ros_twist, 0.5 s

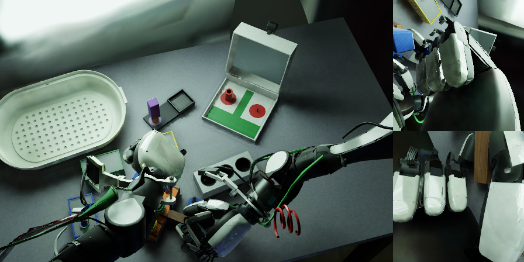R 315 67 23, 39 41 -82, 72 -69 0, 17, tips 42 94 67, 45 51 72, 24 75 5, 38 73 -10, 51 70 -25. L 378 130 143, 0 1 -100, 72 -70 -1, 21, tips 35 -92 74, 37 -45 76, 22 -73 12, 37 -72 -1, 51 -71 -14. Camera -18 164 1008, 46 -17 -87, -35 -94 0

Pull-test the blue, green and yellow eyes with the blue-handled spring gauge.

right_twist: {linear: {x: -0.001, y: 0.000, z: 0.000}, angular: {x: 0.00, y: 0.00, z: 0.00}}
right_gripper: {position: 0.000}
right_thumb: {thumb_x: 0.000, thumb_y: 0.000, thumb_z: 0.000}
right_index: {index_x: 0.000, index_y: 0.000, index_z: 0.000}
right_middle: {middle_x: 0.000, middle_y: 0.000, middle_z: 0.000}
right_ring: {ring_x: 0.000, ring_y: 0.000, ring_z: 0.000}
right_little: {little_x: 0.000, little_y: 0.000, little_z: 0.000}
left_twist: {linear: {x: -0.001, y: -0.003, z: 0.002}, angular: {x: 0.02, y: -0.02, z: 0.00}}
left_gripper: {position: 0.002}
left_thumb: {thumb_x: 0.000, thumb_y: 0.000, thumb_z: 0.000}
left_index: {index_x: 0.000, index_y: 0.000, index_z: 0.000}
left_middle: {middle_x: 0.000, middle_y: 0.000, middle_z: 0.000}
left_ring: {ring_x: 0.000, ring_y: 0.000, ring_z: 0.000}
left_little: {little_x: 0.000, little_y: 0.000, little_z: 0.000}
